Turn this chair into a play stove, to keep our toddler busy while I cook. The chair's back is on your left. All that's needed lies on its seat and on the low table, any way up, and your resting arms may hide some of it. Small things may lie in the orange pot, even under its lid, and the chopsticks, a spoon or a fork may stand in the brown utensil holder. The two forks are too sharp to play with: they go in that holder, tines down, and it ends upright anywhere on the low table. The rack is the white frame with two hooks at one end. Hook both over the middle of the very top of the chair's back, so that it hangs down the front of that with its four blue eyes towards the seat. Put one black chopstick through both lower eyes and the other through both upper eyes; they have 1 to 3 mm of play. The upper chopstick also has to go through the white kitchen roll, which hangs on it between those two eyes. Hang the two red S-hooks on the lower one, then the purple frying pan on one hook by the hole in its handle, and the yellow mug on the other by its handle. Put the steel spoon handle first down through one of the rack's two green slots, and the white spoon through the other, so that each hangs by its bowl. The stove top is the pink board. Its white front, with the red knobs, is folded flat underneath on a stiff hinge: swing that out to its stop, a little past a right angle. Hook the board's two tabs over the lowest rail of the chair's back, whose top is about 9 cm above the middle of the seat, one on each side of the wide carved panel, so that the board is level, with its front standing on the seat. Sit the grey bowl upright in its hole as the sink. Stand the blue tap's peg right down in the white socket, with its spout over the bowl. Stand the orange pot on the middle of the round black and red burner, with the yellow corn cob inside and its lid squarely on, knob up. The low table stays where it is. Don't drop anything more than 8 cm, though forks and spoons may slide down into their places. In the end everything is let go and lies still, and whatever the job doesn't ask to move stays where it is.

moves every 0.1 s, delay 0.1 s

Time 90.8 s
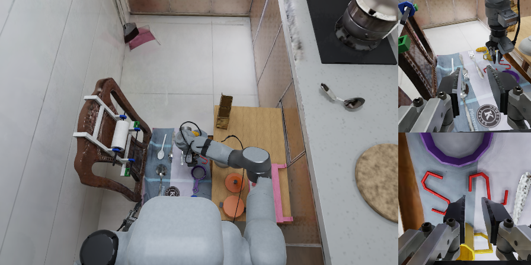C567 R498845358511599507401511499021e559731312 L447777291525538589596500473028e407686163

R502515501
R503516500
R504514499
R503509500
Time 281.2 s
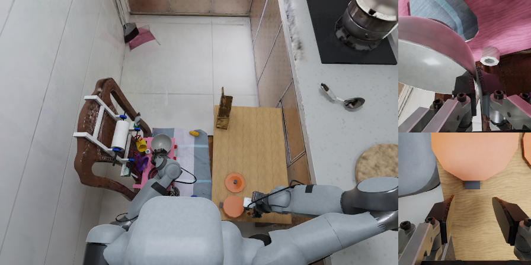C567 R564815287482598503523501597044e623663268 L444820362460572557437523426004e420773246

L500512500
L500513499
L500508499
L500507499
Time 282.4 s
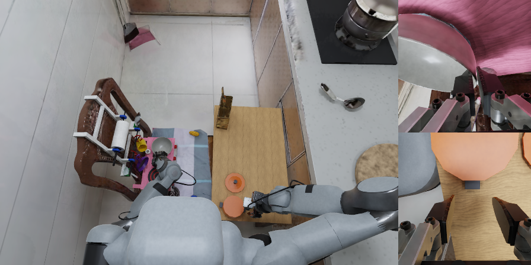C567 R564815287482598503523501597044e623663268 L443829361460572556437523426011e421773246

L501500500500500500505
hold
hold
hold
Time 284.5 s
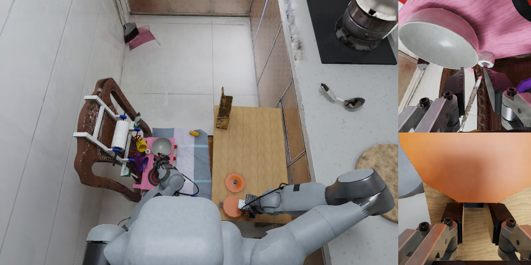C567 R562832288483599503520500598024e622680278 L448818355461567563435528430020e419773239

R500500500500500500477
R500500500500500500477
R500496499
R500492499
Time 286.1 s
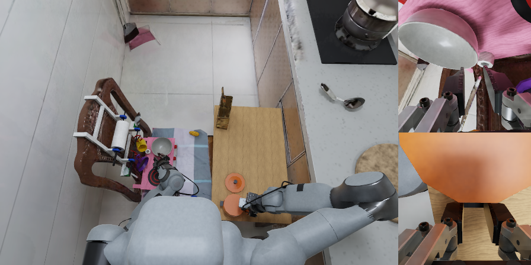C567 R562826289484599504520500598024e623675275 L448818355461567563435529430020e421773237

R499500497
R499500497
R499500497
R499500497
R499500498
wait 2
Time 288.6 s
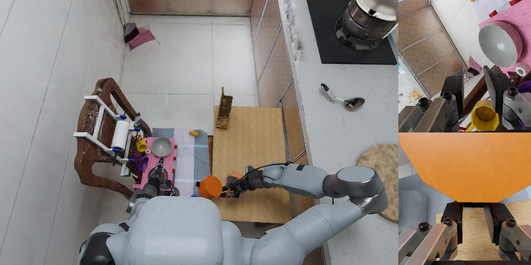C567 R525808303429569487513532594024e621683281 L459793341511549586457581460023e395751204

R480492515498501510490 L503488488504503492500
R475488516496501513490 L506482488507504488500
R480491513497500510490 L503488489505503491500
R480492515497501510490e494520508 L503489488504502491500
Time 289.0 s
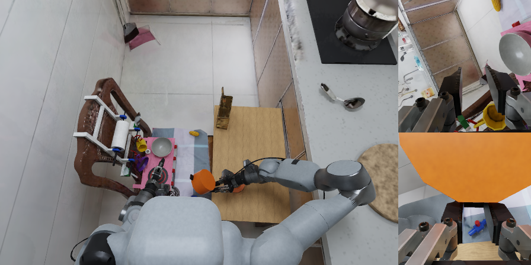C567 R515803308418555484508539592024e617688287 L462786337522539589468590469025e390743197

R474487516496501513490e493526508 L506483487506503488500
R478490514497501511490 L504488489504503491500e490483493
R478491515498501511490 L503489489504503492500e490484495
R474488515496501513490 L506484488507504489500
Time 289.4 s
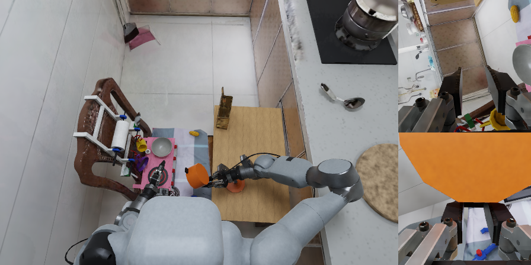C567 R506798313410540482502544590024e614696290 L464779333531527591480596478025e388736193

R478491513497500510490 L504490489505503491500
R479491514497501510490 L503491489504503491505
R475488516496501513490 L505485488506504489505
R478491513497501510490e488525505 L503490490504503492500
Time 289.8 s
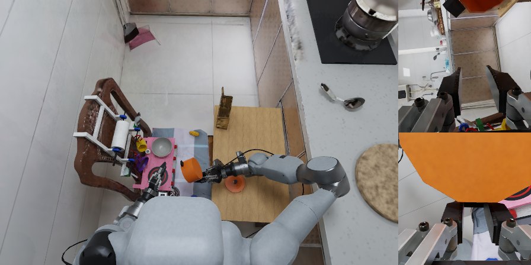C567 R497793317405524481495549587024e609704295 L467772329539513591494599488027e386732191

R482493512498501508490e491523502 L503493492503503493500
R483491512498501509490 L504490492504503492500
R482492511498501509490 L503493493503502493500
R486494509498501507490 L502495494502501495500
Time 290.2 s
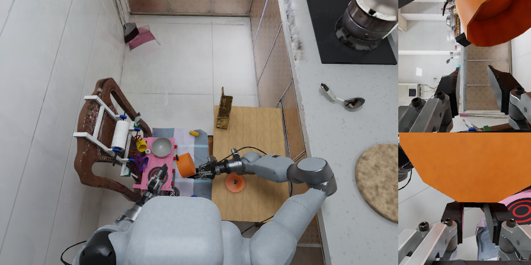C567 R489789321402510481489552585024e605713297 L469766325544502590506600495029e386730190

R491496507499501504490 L502496495502501496500
R492496507499500504490 L502497496501501496500
R492496506499500504490 L501498497501501497500
R493498505499501503490 L501498497501501497500
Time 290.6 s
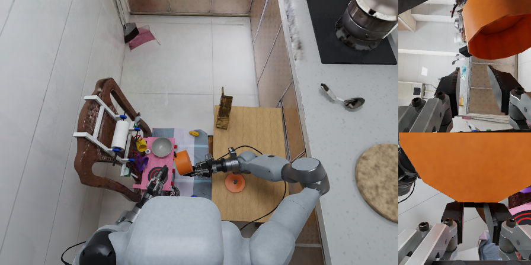C567 R485787323402503481485553584024e602717298 L470764324545496589511599498029e386730189

R494497504499501503490 L501499497
R494496504 L501499497501501498500
R493496505500500503490 L502498497501501497500
R494497505e496509499 L501500498
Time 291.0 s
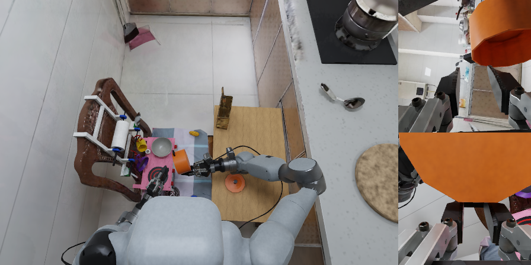C567 R483786324402499482484553583024e600719298 L470762322546493588515599500029e386730189

R496499504
R499499503
R500500503
R500500502
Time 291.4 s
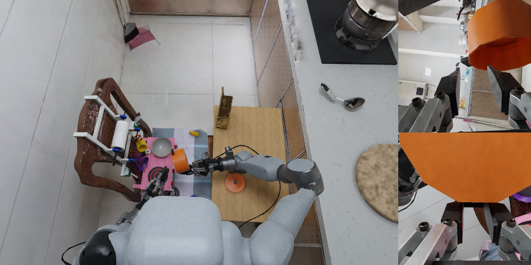C567 R482786325402498481483553583024e599721298 L470762322546493588516599500029e386730190

R500500502
R500499502
R500499502
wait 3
L507499509500500501500
L513497516499500503500
L511494513
L509494511
L508498512499500501500
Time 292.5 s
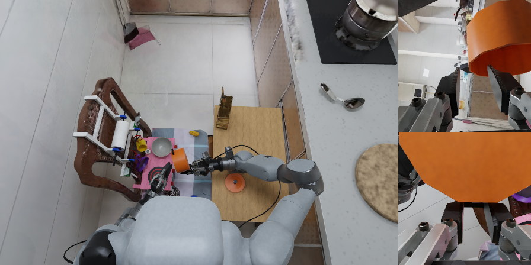C567 R482786325402498482483553583024e599721298 L474762326547495588514599499029e387734192

L507498513
L506496511
L504498507
L503499506
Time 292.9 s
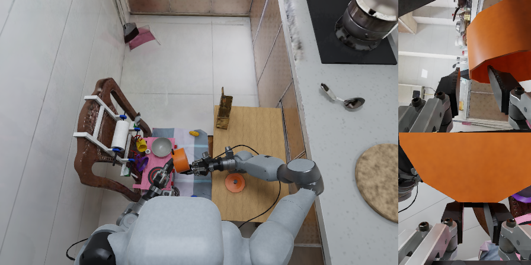C567 R482786325402498482483553583024e599721298 L477761331547496588513599498029e389738194

L503500506
L503500507
L504500507
L503501507
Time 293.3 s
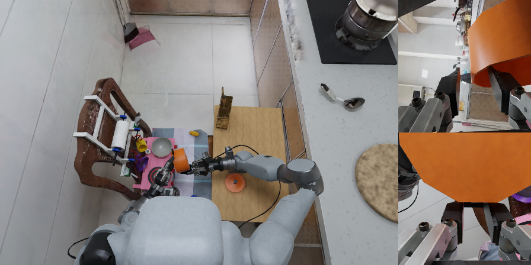C567 R482786325402498482483553583024e599721298 L478761333547496588513599498029e390741195

L501501504500499500471
L500501502500499500471
L500501500500500500481
L501500500500500500494
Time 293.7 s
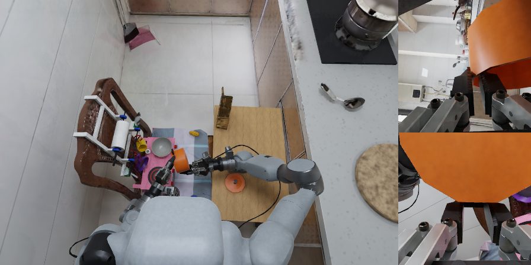C567 R482786325402498481483553583024e599721298 L478761334546496589513599498007e391742196

L501500500500500500494
L500500500500500500494e497499502
hold
hold
hold
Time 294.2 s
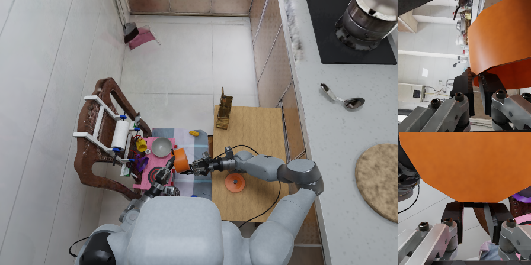C567 R482786325402498481483553583024e599721298 L478761334546496589513599498007e390742197

hold
R500501500500500500520
R500501500500500500520
R500501500500500500517
R499500499499500500506
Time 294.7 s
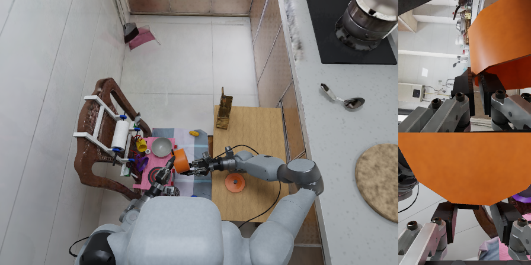C567 R482786325402498482483553583039e599721298 L478761334546496589513599498006e390742197

hold
hold
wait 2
R511500501
R523500503
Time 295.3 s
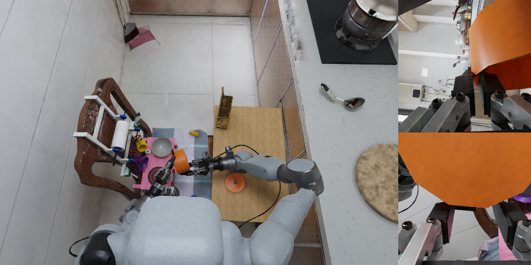C567 R482786325402497482483553583042e600721298 L478761334546496589513599498006e390742197

R534503507 L499505500499500504495
R537504509 L498509500498500508496
R526503506e509504489 L498505501498500506496
R516512515503501493500e506500494 L496507501498500509496
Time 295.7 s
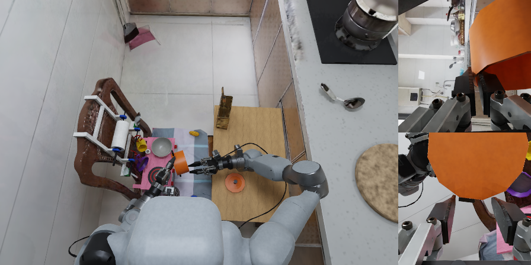C567 R494786327402497482483553583042e603720296 L478764334546501589507600496005e389741197

R511518523506502488500 L494513501497500514496
R509513522506502491500 L495510500498500511496
R507515521506501490500 L496509500498500511496
R504523524506502486500 L495515501497500514496
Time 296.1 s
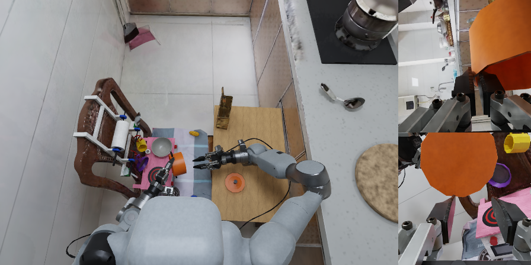C567 R498792335402511485492549587042e604718295 L476769334545512588490599492005e386740199

R501514520505501489500 L497509501498500510496
R501514519505501489500 L497508501498500511496
R502522522506501486500e497494505 L496513501497501514496e490499513
R501514517505501490500e498497503 L497508501498501510496e492499511
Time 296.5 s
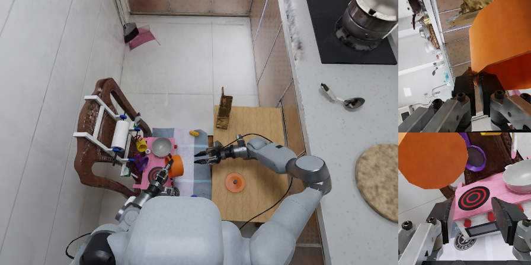C567 R499800344405530489503543590043e603714298 L474775335542525587472595487005e384739201

R500512521505502491500 L497508501498500511496
R502520524506501486500 L496513501497500514496
R500514518505500490500 L498508501498500510496
R501513519506501490500 L498508502498500510496
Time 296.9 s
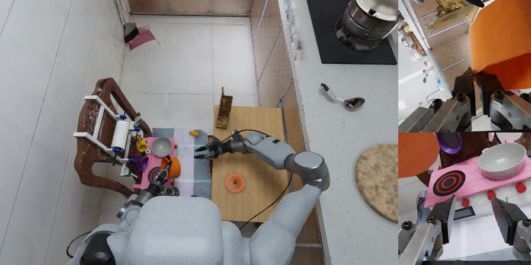C567 R499806353411545494511534593043e601712301 L472781335537536586456588483005e382740205

R504523523506502486500 L496514501497500514496
R500514517505501490500 L498508501498501510496
R500514519505500489500e493500506 L499508501498501510496
R504522523506501485500e491500507 L496513502497500514496
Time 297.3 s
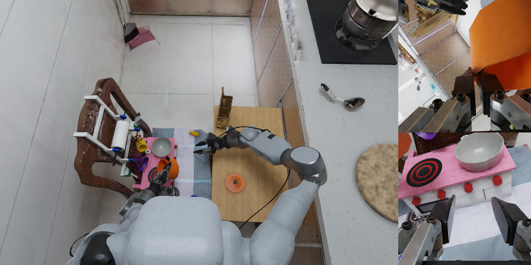C567 R500813362419558501518524595043e598709304 L470786335531545584441578479005e382742209

R498512520505501491500 L499509502498500510496
R499513519505501491500 L499509502498500510496e503510513
R505521526507502486500 L496515501497500514496
R501515519505501489500 L499510501498501510496
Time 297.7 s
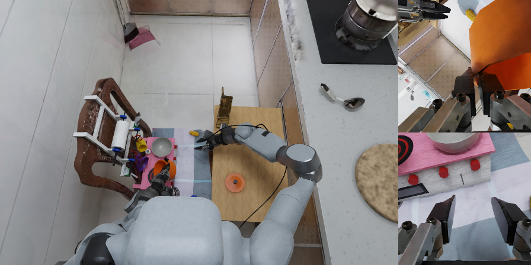C567 R501820371430571508524513596043e594709307 L468791335521554582428565476005e384747213

R500514519505501489500 L499511501498501510496
R505522525506502486500 L495515501497500514496
R501515518505501490500 L498511501497500510496
R502516519505501489500 L499511502497500510496
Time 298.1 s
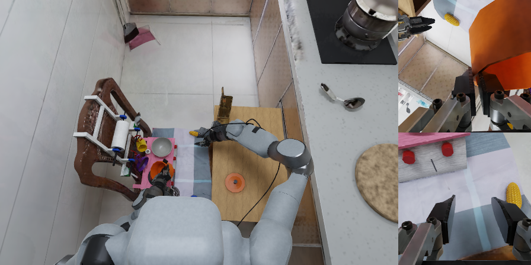C567 R500826379442580516528501596043e587708312 L466797335512560579418551474005e387752218

R507522525506502485500 L495515502497500514496
R499515519505500490500e483509506 L499512501498500510496
R501513517504501491500e485511504 L499510501498500509496
R506516519504503490500 L497511501497500511496
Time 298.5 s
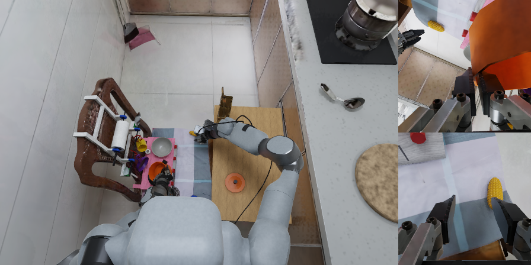C567 R501833388456587523529489595043e579710315 L465802335502565576411536472005e392757222

R499514518504501491500 L498511502498500510496
R500510512503500493500 L500507502499500506496
R505510510503501494500 L499509500498500507496
R504509509502501494500 L497510501498500509496
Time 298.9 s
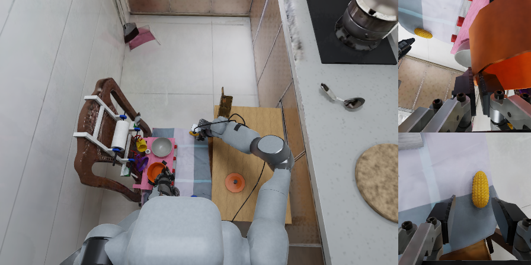C567 R502837394466590529529481594043e573713317 L463806336493567574407523471005e397761225

R501509507502500495500 L498510501498501508496e519510497
R501507506502500496500e494509499 L498508501498500507496e519509492
R503506504501500497500e497509498 L498507499498499505496
R500503502 L498506500499500504496
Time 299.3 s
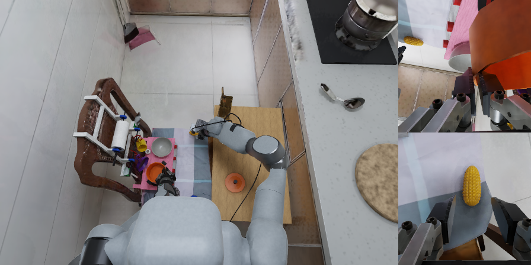C567 R502840397472591532528476593043e570715317 L463809336487568572405512471005e403765225

L498505501499500505496
L498506500499500505496e519507490
L500506501499500504496e522507486
L499506498
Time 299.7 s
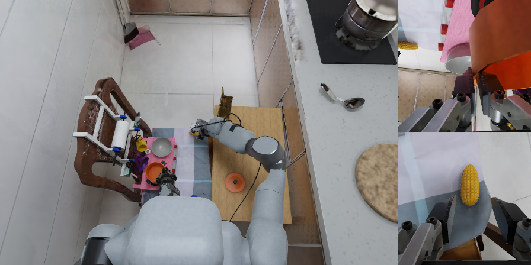C567 R503840398472591532529476593043e569716317 L462811336482567572404505472005e407766225

L499502499
hold
hold
L500503500499504501496
L500505499498508501496
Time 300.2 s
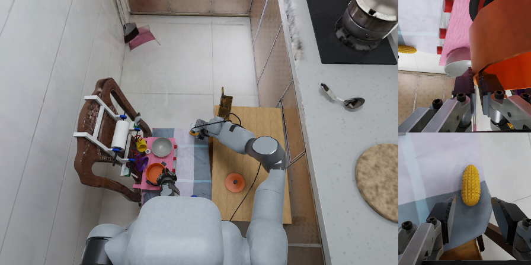C567 R503840398472591532528476593043e569716317 L462812336482568571404503472005e408767223

L500506499497511501496
L500506500497513501496e479490501
L500509501499509501496e484492500
L498511500499504500496
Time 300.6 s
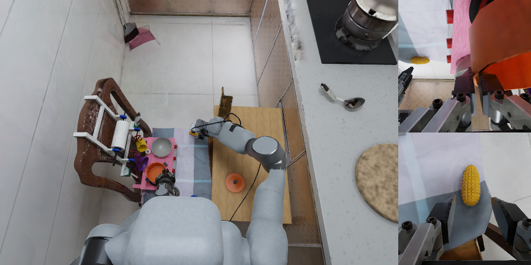C567 R502840397472591532528476593043e569716317 L463815336492571570401501487005e402764224

L500511498
L499509500
L500508500
L499508500
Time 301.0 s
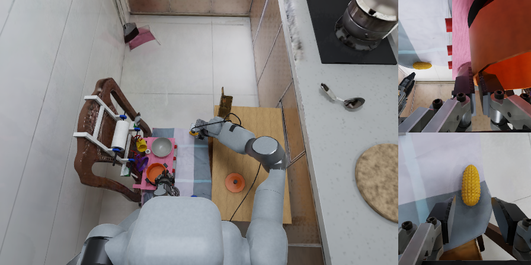C567 R502840397472591532528476593043e569716317 L462819335494571570401501490005e399763224

L500508500
L500508500
L500505500
L500502500500500500520
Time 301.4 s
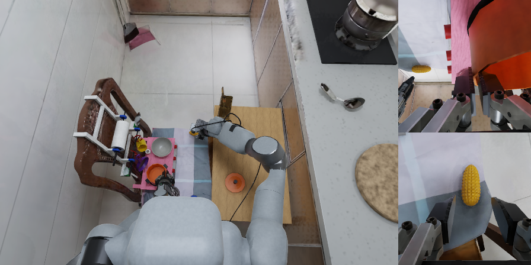C567 R502840397472591532528476593043e569716317 L462822335494571570401501490005e399763224

L501500501501500500520
L501500501501500500517
L501501500500501500505
hold
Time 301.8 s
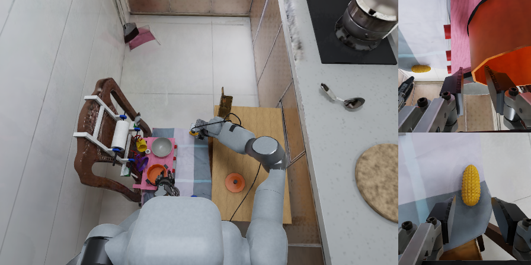C567 R502840397472591532528476593043e569716317 L462822336494571570401501490023e399763224

hold
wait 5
R497510504500498500507 L500494495
R494519507500497500507 L501490492
R498517505500498499506 L501492493
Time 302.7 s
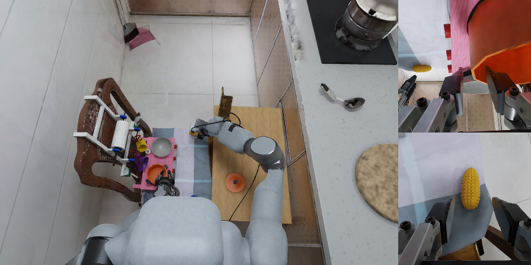C567 R501842398471590531527476593046e567717317 L462821335494571570400501491023e399762224

R502516506 L501492493
R501514508500499500500 L499491492
R498515505e484519495 L501490491
R502513505e488518494 L500492493
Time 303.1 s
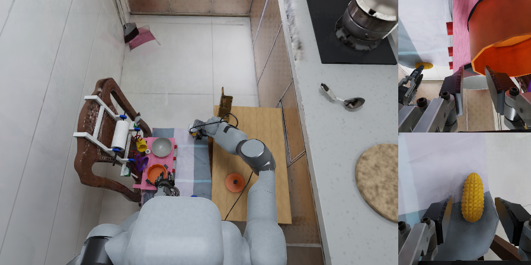C567 R499848400470591530524476594050e559723316 L463817332494571570400501491023e398761222

R500509504 L500495495
R499506504 L499496496
R499505503 L500495495
R500506503 L500495495
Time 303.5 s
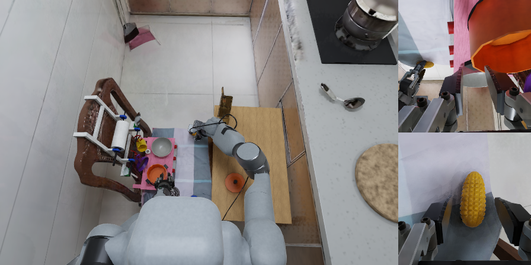C567 R498852402471591530524477594050e555728315 L463815331494571570400501491023e398761221

R500506502 L500495496
R500506502 L499495496
R500505502 L499495496
R501505500500500499460 L500498497
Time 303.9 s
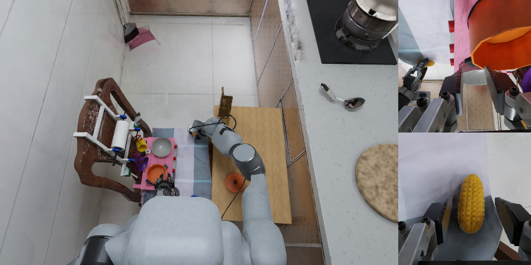C567 R498853403470590531525476594050e552730314 L463813329494571570400501491023e398760220

R502504498499500499460
R503503498499500500460
R503501500500500500477
R502502500500500500477
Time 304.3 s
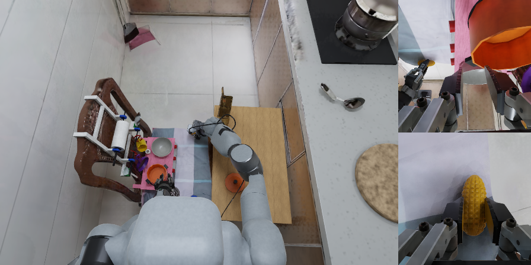C567 R497854403470591530524477594024e550730314 L463813329494571570400501491023e397760220

R502501500500500499477
R503501500
R503501499
R502501499
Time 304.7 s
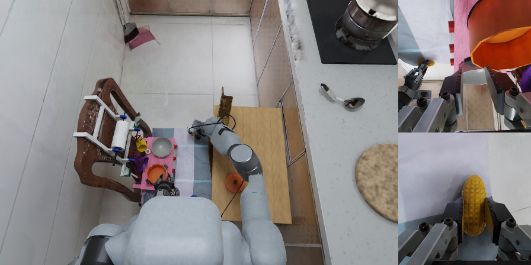C567 R497854403471591530524477594024e550731314 L463813329494571570400501491023e397760219

R502501500
R502501500
R503501500
R502501499
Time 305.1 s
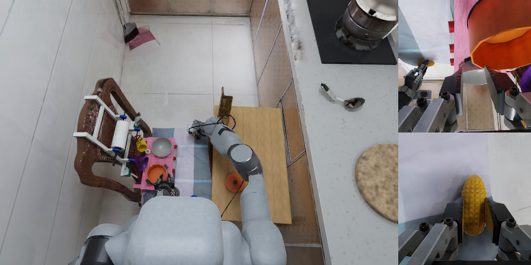C567 R497854403471591530524477594024e550730314 L463813329494571570400501491023e397760219

R502501499
R502501499
R503501500
R503501500
R503501500
R503501500
R503490500 L502498497499499497500
R502478500 L504496494497498493500
R495467497501499502490 L506493492497497490500
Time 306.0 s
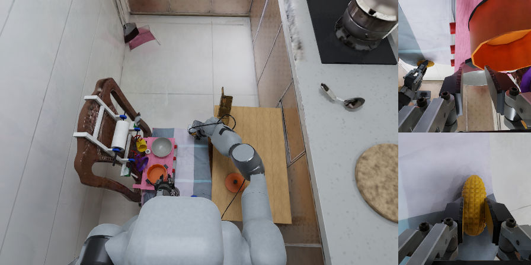C567 R499853402472591530524477594023e553728315 L464813327495572569401503490023e397760219

R485463491502498503490 L507491492497496488500
R483467486501498503490 L507493492497496489500
R478470481502497504490e531490496 L505492494497497490500
R477471479503497504490e531494493 L506493493497497490500
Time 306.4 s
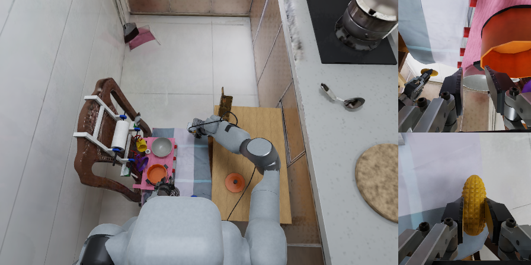C567 R497840399470590532523475594023e566720316 L467811324504575566403518485023e397758215

R474472475503497505490 L505492493498497490500
R478480481502497504490 L503495495498498493500
R481479483502497504490 L503496495498498493500
R483476482503498503490 L505496493497497491500
